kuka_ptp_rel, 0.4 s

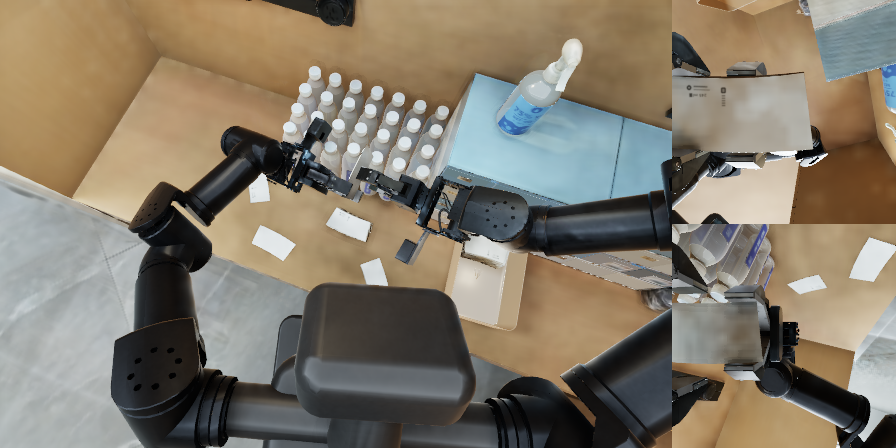R joints -121 -44 150 -135 15 22 -20, 405 -7 302, 43 84 -32, -12 41 91, 72. L joints -53 28 -62 -66 77 65 -88, 379 23 282, -44 -84 32, -12 41 90, 59. Camera 111 37 962, 28 2 -96, 8 -100 0

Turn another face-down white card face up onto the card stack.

R: PTP_REL {A1 -13.82, A2 -9.12, A3 5.80, A4 -4.73, A5 0.42, A6 -8.83, A7 4.43}
R: GRIP(72.8)
L: PTP_REL {A1 -2.03, A2 2.11, A3 2.11, A4 -2.59, A5 3.30, A6 4.18, A7 2.28}
L: GRIP(53.8)
